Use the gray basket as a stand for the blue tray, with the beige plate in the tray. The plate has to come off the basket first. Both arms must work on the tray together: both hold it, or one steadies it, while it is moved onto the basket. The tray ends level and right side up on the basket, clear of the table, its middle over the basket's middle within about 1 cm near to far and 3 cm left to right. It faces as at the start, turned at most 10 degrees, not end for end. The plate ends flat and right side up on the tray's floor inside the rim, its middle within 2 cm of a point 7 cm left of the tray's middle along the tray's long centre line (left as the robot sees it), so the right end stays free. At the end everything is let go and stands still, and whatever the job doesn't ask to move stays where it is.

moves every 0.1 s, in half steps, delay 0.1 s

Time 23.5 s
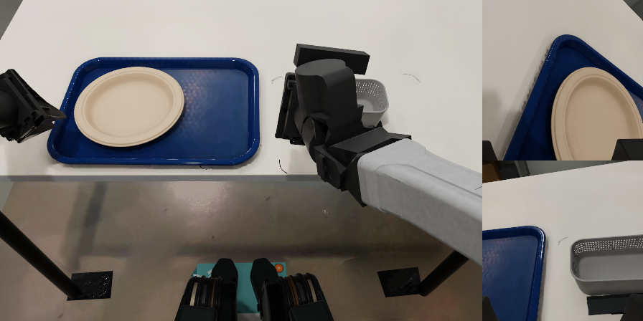C553 R521624369494543590599516499031 L413637377518559579581446522030

R454518550511504508500 L478468509516506528500
R457528549508504507500 L480478510516506528500
R461530556507504505500 L480486513517508529500
R454532573508504507500 L478494518518508531500
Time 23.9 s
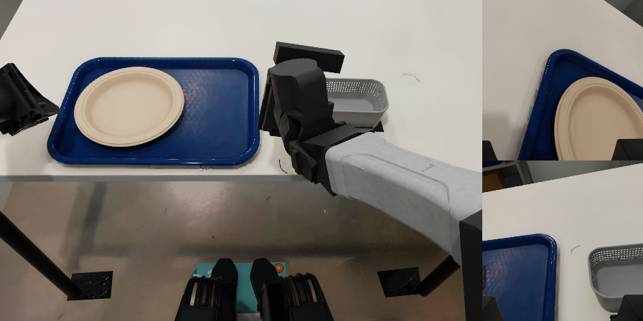C553 R513628379494538592598519499034 L410635381515553583589457512030

R466530551505504506500 L482498514513506525500
R470542547 L482510518511506526500
R474550551 L482528522512508528500
R474552563 L482538527510508529500
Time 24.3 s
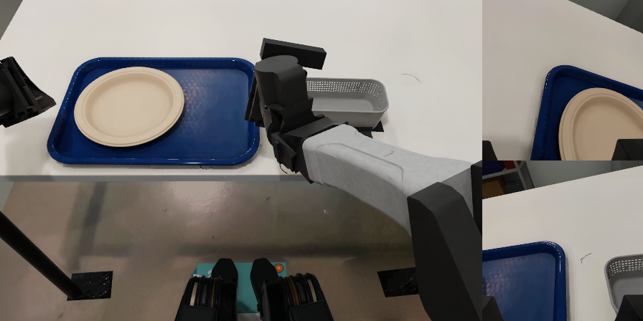C553 R509632386494536593598521499034 L408633384513548587594466505030

R482568556 L485558532509508527500
R490576543 L489564535507506523500
R494564528 L490546530507504519500
R497556521 L493534526506500512500
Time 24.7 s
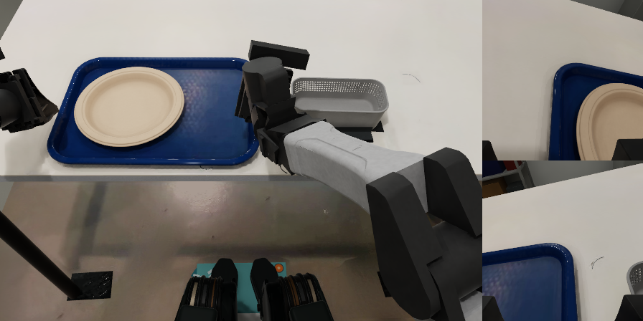C553 R506643393494537593598520499034 L405646388512547587597475500030

R501544520 L498518526507500510500
R500536522 L498512528506498508500
R502530517 L502510521505498506500
R503532514 L504514516
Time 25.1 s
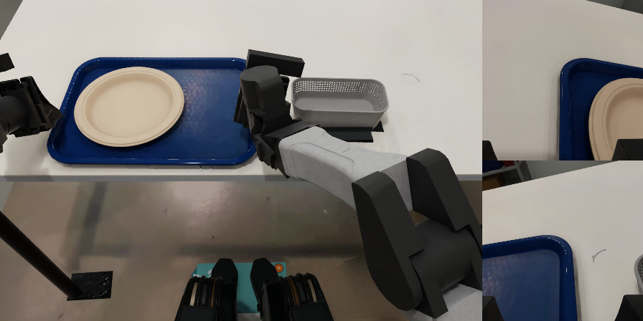C553 R505646395494536593598521498034 L404648391511545589597478499030

R503534514 L505516511
R503534514 L504518512
R502534513 L505518509
R504536512 L505518511
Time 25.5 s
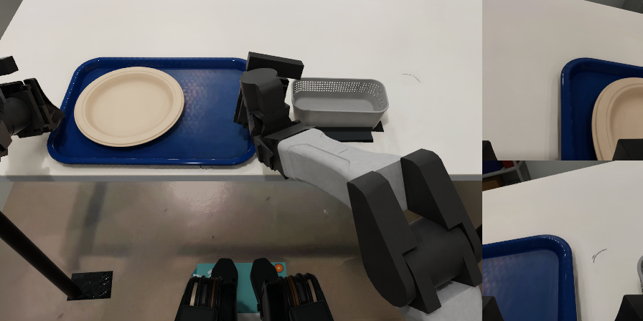C553 R505648396494536593598521498034 L404650392511544589598478498030

R504536512 L505524509
R503534510 L504526507
R505530509 L504526503
R504524507 L502524499494496501500
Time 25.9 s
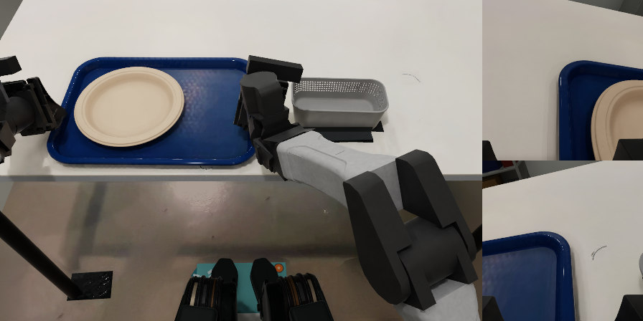C553 R505650397494536593598521498034 L404650394512542590598479497031

R504520507 L501522497494496501500
R502518508 L500522496494496501500
R503520505 L500522496494496501500
R503520505 L502522495494496501500
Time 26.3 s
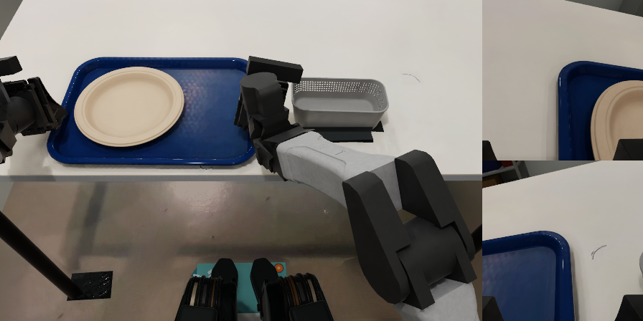C553 R505650397494536593598521498034 L404650394512542590598479497031

R503522505 L502522495494496501500
R505524504 L502522495494496501500
R505524504 L502522495494496501500
R504524503 L502522495494496501500
R505524504 L500522496494496501500
R505524504 L500522496493496499500
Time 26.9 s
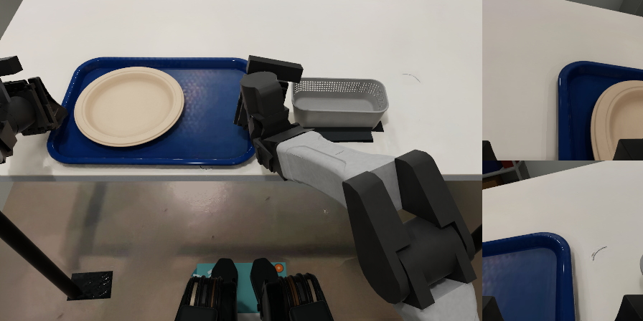C553 R505650397494535593598521498034 L405651394512542590598479497031

R504524503 L499520494493496499500
R505524504 L498518492493496499500
R504524503 L498518492493498499500
R504524503 L498518492493498499500
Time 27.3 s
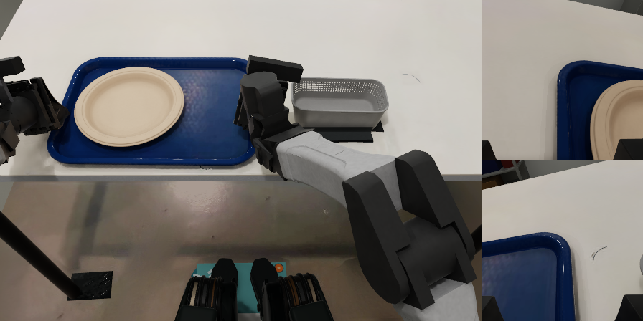C553 R505650397494535593598521498034 L405651394511542590598480497031

R505524504 L498518492493498499500
R505524504 L498518492493498499500
R504524503 L498518492493498499500
R504524503 L498518492493498499500
R504524503 L498518492493498499500
R504524503 L498516492495498498500
R505524504 L498516492495498498500
R504522503 L501514493
R504516503 L501514493
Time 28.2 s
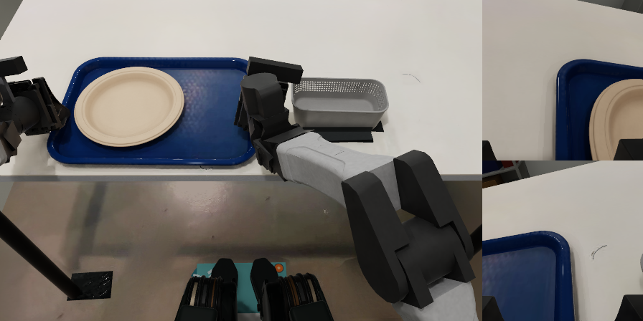C553 R506651397494536593598521498034 L405651394511543590598480498031

R501512502 L501512493
R501512502 L501512493
R501512502 L501512493
R503512501 L501512493
R503512501 L501512493
R502512499 L501512493
R502512499 L501512493
R502512499 L502512495
R503512501 L502512495
R502512499 L502512495
R502512499499500498465 L502512495496500497469
R502512499499500498465 L502512495496500497469
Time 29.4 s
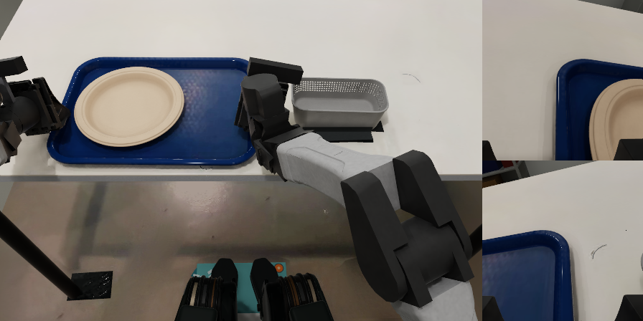C553 R506651398494536593598521498022 L407651395512542590598479497019

R502510499499500498478 L494514492496498500482
R502512499498500496481 L496514493496498500483
R502512499498500496481 L496512493496498500483
R502512499498500496481 L496514493496498500483
R502492499 L496494493
R502470499 L495474491
R504472498 L495476491
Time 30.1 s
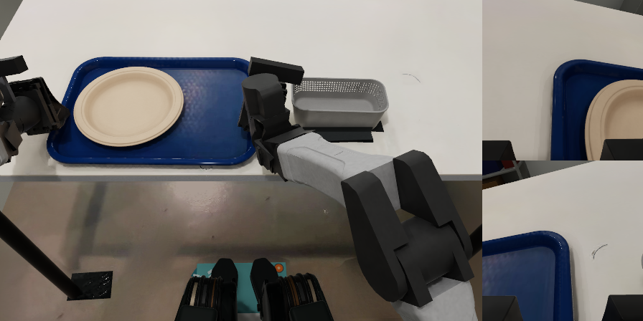C553 R505651398493536593597523498019 L406651394512543590598478498018

R504472498 L496476493
R504474498 L496476493
R504472498 L496476493
R504472498 L496476493
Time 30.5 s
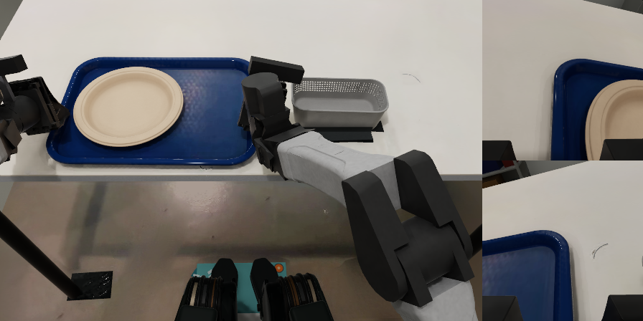C553 R505651398493536593597523498019 L406651394511544589598478498018

R504472498 L496476493
R504472498 L497476495
R504472498 L498478496
R505474497 L497478499
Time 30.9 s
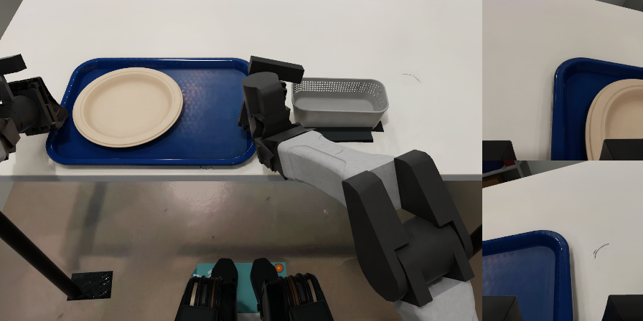C553 R505651398492537593597523499019 L406651393511546588597477500017

R506474499 L499478503
R506474499 L499478503
R506476499 L499478503
R506476499 L499478503
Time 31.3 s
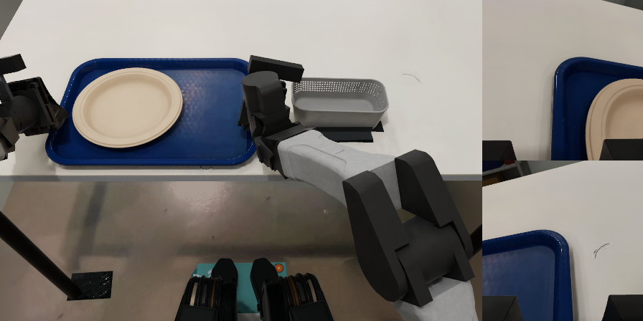C553 R505651398492537593597523499019 L406651393511546588597477500017

R506476499 L499478503505502504490
R506476499 L499478503505502504490
R506476499 L499478503505502504490
R506476499 L499478503505502504490
R506476499 L499478503505502504490
R507476501 L498480505505502504490
R508478503 L498480505506502504490
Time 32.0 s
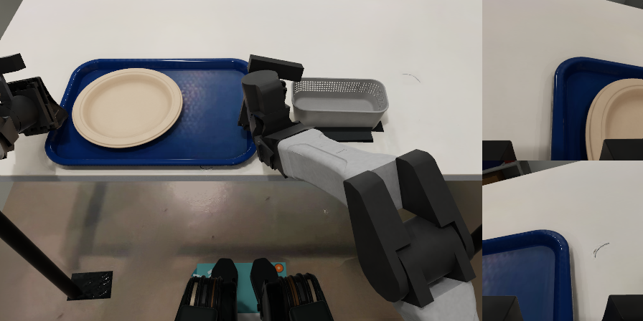C553 R505650397492538592598522499019 L406651393511547588597477500017

R506482504 L497482508506502504490
R505482504 L497482508506502504490
R505482504 L497482508506502504490
R505482506 L497482508506502504490
R505482506 L497482508506502504490
R505484506 L498482510506502504490
R505482506 L497484508506502504490
R505482506 L497484508506502504490
R505482506 L498482510506502504490
R505482504 L498482510506502504490
R504456503502502499490 L500458504504502503490
R502432499500500500490 L499434498500500500490
